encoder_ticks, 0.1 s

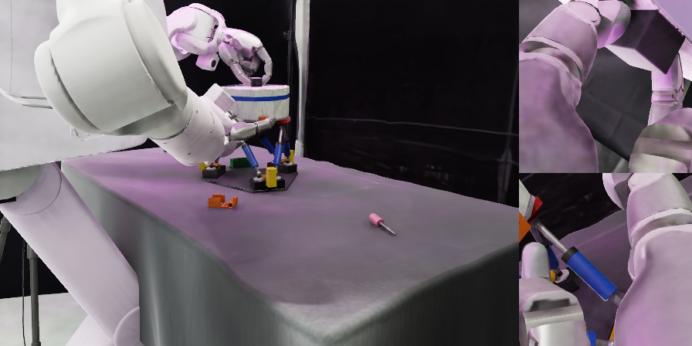R joints -13 -50 58 123 68 5 -2, 349 -129 164, 93 2 36, -8 -97 25, 51, tips -56 -67 199, -53 -127 198, -27 -78 95, -8 -80 90, 11 -87 79. L joints 49 -38 46 111 -99 34 -19, 427 -4 239, -10 -52 -85, 97 -24 3, 22, tips -49 80 192, -48 113 193, -30 81 94, -8 84 90, 10 90 79. Camera -225 -891 267, 58 78 -22, 80 -60 0
1898,1476,2704,3448,2823,2104,2023,51,-56,-67,199,-53,-127,198,-27,-78,95,-8,-80,90,11,-87,79,2603,1619,2572,3308,921,2440,1832,22,-49,80,192,-48,113,193,-30,81,94,-8,84,90,10,90,79

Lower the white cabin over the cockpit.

1898,1476,2704,3448,2823,2104,2023,54,-56,-67,199,-52,-126,198,-27,-78,95,-8,-80,90,11,-87,79,2593,1613,2578,3301,926,2428,1850,0,-49,79,192,-49,113,193,-30,81,94,-8,84,90,10,90,79
